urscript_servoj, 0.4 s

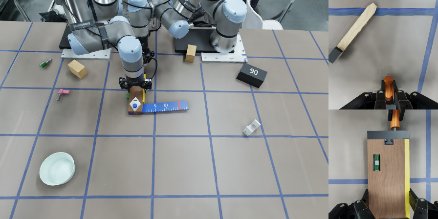R joints 112 -77 127 -134 -88 -159, 334 -84 21, -12 1 -99, -1 100 1, 71. L joints -149 -108 -129 -27 103 123, 189 -71 25, 26 1 -97, 0 100 1, 14. Camera 891 -2 803, -51 5 -86, 1 100 5
servoj([1.9470, -1.3436, 2.2188, -2.3424, -1.5277, -2.7669]) # right
rq_move(49) # right
servoj([-2.5927, -1.8773, -2.2487, -0.4701, 1.8061, 2.1468]) # left
rq_move(213) # left

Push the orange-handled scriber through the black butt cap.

rq_move(165) # right
servoj([-2.5822, -1.8812, -2.2444, -0.4676, 1.8055, 2.1572]) # left
rq_move(255) # left
